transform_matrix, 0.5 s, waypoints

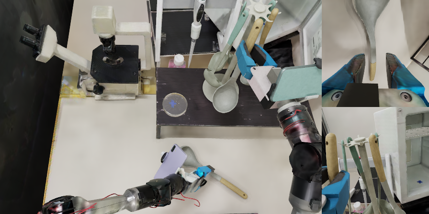R 407 -247 526, 99 14 -10, 13 -98 -14, 20. L 177 -207 72, 32 -56 -77, 65 -47 60, 40. Camera -2 3 1046, 43 -5 -90, -4 -100 3
right matrix: 0.117 0.127 0.985 0.407 -0.125 -0.982 0.142 -0.247 0.985 -0.140 -0.099 0.526; gripper: 0.020
left matrix: 0.694 0.647 0.317 0.177 0.688 -0.467 -0.555 -0.207 -0.211 0.603 -0.769 0.072; gripper: 0.040

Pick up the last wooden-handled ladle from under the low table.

right matrix: 0.112 0.125 0.986 0.408 -0.129 -0.982 0.139 -0.247 0.985 -0.143 -0.094 0.527; gripper: 0.000
left matrix: 0.686 0.657 0.313 0.177 0.697 -0.472 -0.540 -0.203 -0.207 0.588 -0.782 0.064; gripper: 0.041
